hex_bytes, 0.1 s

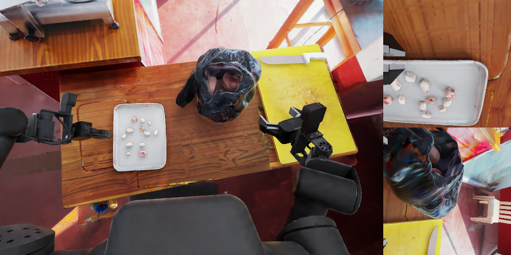R 327 633 220, -24 56 79, 96 0 29, 107. L -269 817 168, 61 79 5, 79 -62 5, 12. Camera 859, 8 97 24, 100 -9 0

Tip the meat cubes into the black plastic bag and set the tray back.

80080080080080080000080E80483B803808801E3C
